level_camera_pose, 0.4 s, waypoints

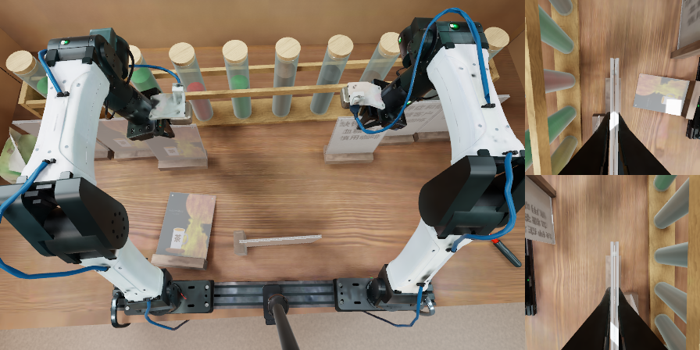R 228 594 313, -36 93 -8, -2 8 100, 6. L -209 590 291, 33 94 -2, 7 -4 -100, 6. Camera 786, 0 95 31, 100 0 0
R557648328464593492498508600006 L448647323533594498507496400006

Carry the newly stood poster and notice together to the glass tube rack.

R556645330461592496494502600000 L448644324536593501506499400000
